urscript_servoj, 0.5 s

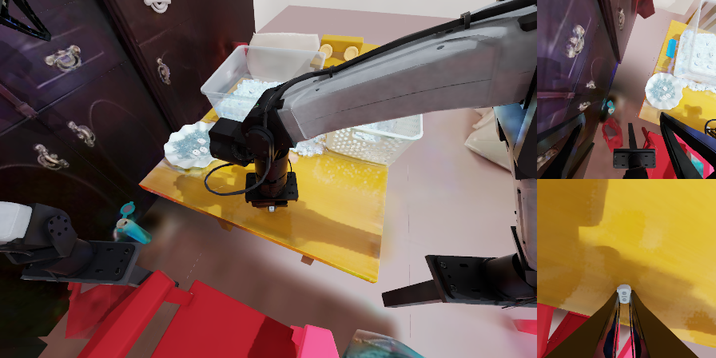R joints 72 131 102 -60 -1 68, 135 18 13, -1 2 -100, 7 -100 -2, 15. L joints 12 77 99 -83 5 11, 280 445 318, 50 2 -87, 0 -100 -2, 98. Camera -83 0 424, 59 6 -81, 5 -100 -3
servoj([1.2528, 2.2878, 1.7734, -1.0446, -0.0164, 1.1785]) # right
rq_move(215) # right
servoj([0.2151, 1.3450, 1.7304, -1.4440, 0.0896, 0.1879]) # left
rq_move(0) # left

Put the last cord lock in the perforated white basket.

servoj([1.1377, 2.0859, 1.8540, -1.2608, -0.0203, 0.8390]) # right
rq_move(228) # right
